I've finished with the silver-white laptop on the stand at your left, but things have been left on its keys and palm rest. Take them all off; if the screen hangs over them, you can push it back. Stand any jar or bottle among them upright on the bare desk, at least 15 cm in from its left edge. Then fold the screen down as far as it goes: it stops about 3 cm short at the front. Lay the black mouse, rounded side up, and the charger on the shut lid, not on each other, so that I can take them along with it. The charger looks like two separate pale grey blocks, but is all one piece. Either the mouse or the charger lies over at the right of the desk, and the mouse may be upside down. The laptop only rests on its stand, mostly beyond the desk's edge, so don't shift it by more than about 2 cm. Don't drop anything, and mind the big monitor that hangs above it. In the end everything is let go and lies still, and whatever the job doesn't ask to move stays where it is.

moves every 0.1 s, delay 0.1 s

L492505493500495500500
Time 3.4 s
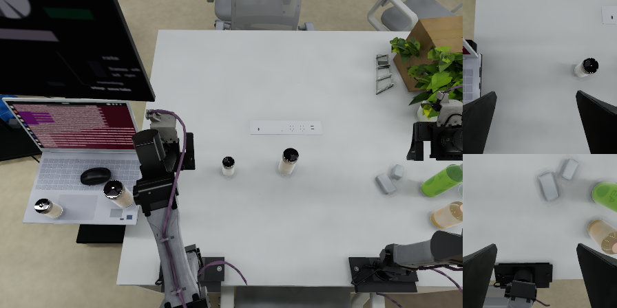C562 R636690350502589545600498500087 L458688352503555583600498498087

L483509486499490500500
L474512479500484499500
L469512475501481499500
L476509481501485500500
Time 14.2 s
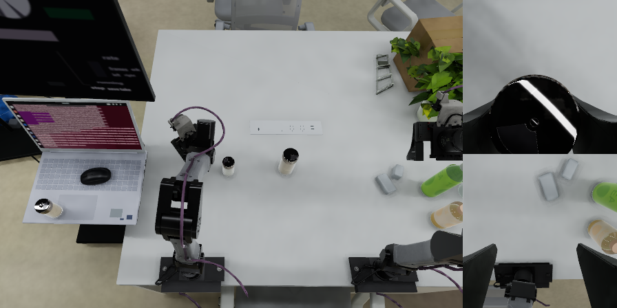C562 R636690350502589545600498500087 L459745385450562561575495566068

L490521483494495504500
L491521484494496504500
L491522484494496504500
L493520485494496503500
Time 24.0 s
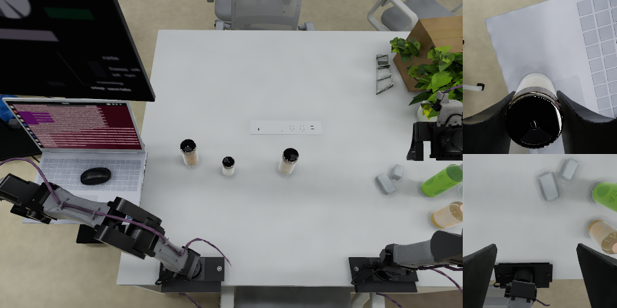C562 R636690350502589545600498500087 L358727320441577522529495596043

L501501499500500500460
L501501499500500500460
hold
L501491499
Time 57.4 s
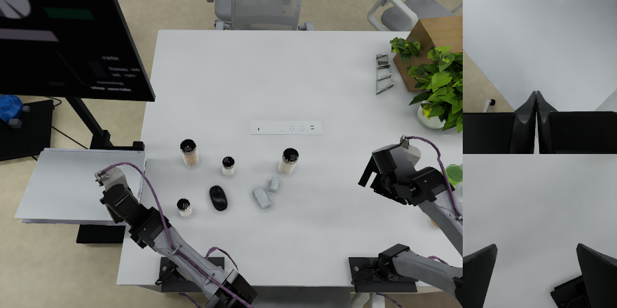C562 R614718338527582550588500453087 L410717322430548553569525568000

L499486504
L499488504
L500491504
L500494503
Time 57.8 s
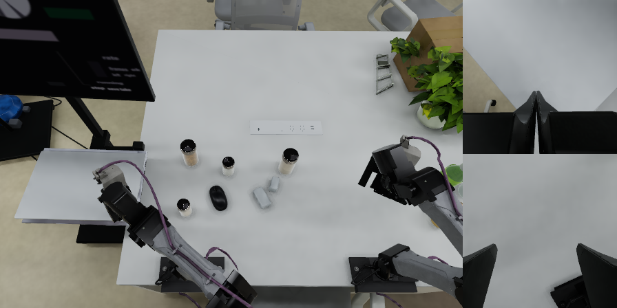C562 R614718338527582550588500453087 L409714323430548553569525568000

L500495503
L500495503
L500495503
L500496503
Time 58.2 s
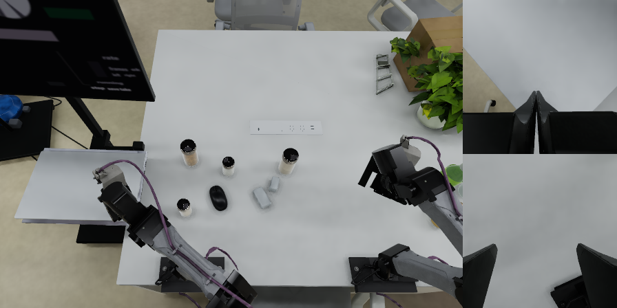C562 R613718338527582550588500453087 L410713323431548554569525567000

L499498502
hold
hold
hold
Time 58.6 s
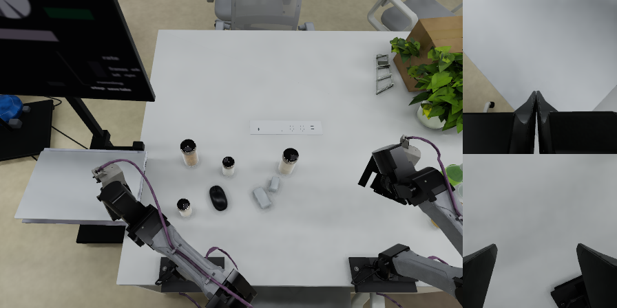C562 R613718338527582550588500453087 L409713324431548555570524567000

hold
L513500505500501498500
L526502511500502495500
L535503516500503493500
L536501516501500494500
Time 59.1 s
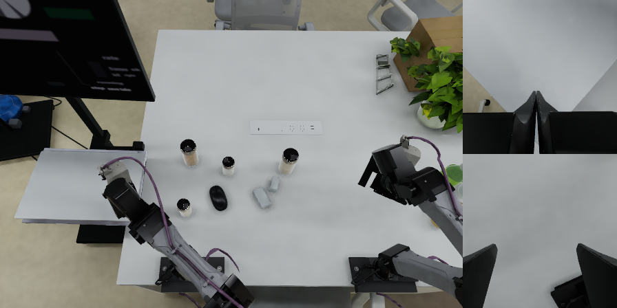C562 R613718338527582550588500453087 L415715326437553557575522562000

L524499510502497496500
L523500509502496496500
L527501510501496495500
L522500508501497496500
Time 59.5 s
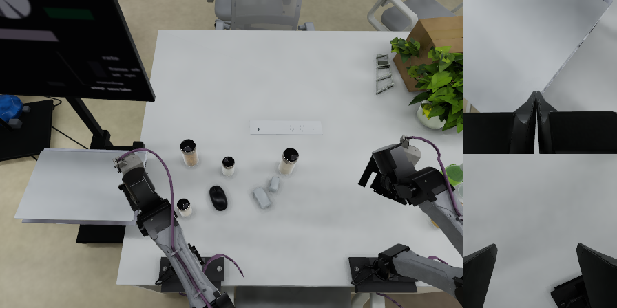C562 R613718338527582550588500453087 L425716331443556559579518559000

L522499508502496496500
L526502510501496495500
L522503510500497495500
L523504509500496495500
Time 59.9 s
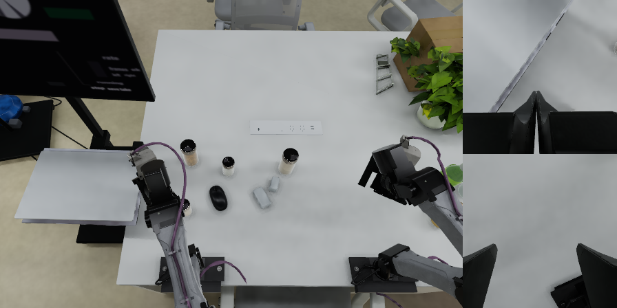C562 R613718338527582550588500453087 L435716336449560562582513555000

L527505510500497495500
L525504509501497496500
L526505509501497496500
L529507508500497495500
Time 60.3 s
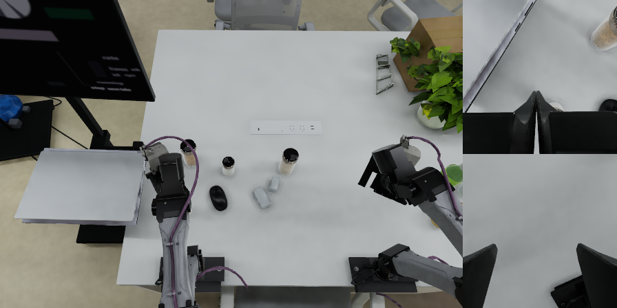C562 R613718338527582550588500453087 L446718340456565562585508552000

L529507508500497496500
L529509507500497496500
L532511507499498496500
L531511506499498496500
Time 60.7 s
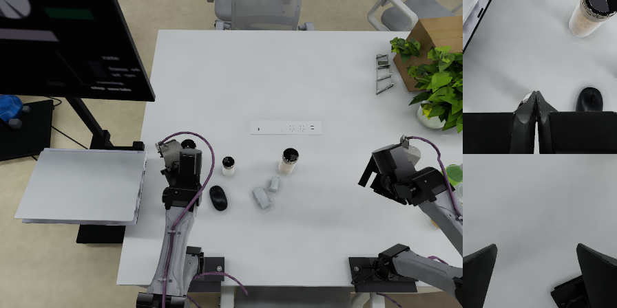C562 R613718338527582550588500453087 L458722343462570561587505549000

L531513504499498497500
L532516502499499497500
L530516501499499498500
L528521498499500498540
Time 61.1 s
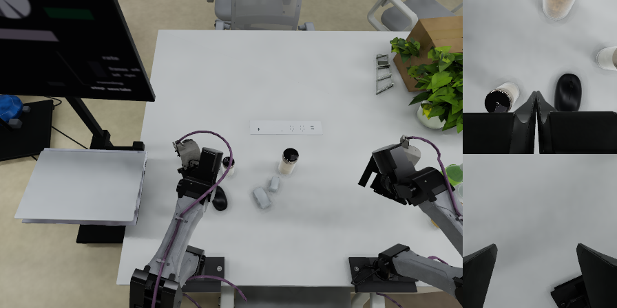C562 R613718338527582550588500453087 L469726345468573560589502545000

L527526495499501499540
L524529493499501500540
L518536488497501502540
L513536487497501503540
